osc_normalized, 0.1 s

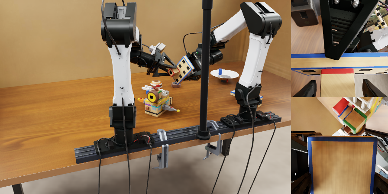R 206 -61 176, -13 95 -29, -68 -29 -67, 63. L 209 -11 192, -26 -89 -37, -66 -12 74, 50. Camera -722 420 517, 87 -30 -40, -33 -95 -1

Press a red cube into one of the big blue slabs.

[0.000, 0.000, 0.000, 0.000, 0.000, 0.000, 0.53, 0.000, -0.002, 0.000, 0.000, 0.000, 0.000, -0.08]
